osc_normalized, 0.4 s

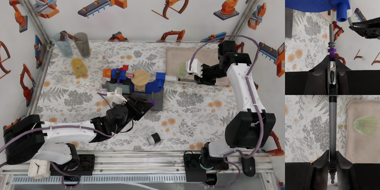R 323 -269 209, 27 51 -82, 96 -10 26, 12. L 208 -40 194, 76 -61 -21, -1 -34 94, 8. Camera -172 7 954, 49 -2 -87, -1 -100 2

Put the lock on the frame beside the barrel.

[0.000, 0.000, 0.000, 0.000, 0.000, 0.000, 1.00, -0.025, -0.087, -0.029, -0.010, 0.002, -0.007, 1.00]
